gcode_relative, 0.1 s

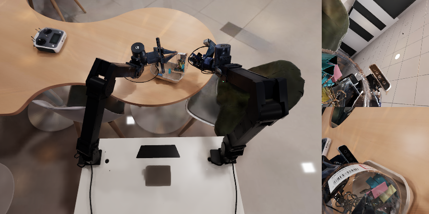R 435 -156 159, 65 62 -44, 12 -66 -74, 0. L 471 -82 166, 19 -98 4, 57 15 81, 4. Camera -179 -20 849, 46 2 -89, -1 -100 -2

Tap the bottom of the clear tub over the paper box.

T1 G91 G1 X2.5 Y1.4 Z0.1 A-0.1 B0.0 C-0.2 S0.0
T2 G91 G1 X3.4 Y0.4 Z-1.2 A1.2 B3.9 C-0.2 S0.0
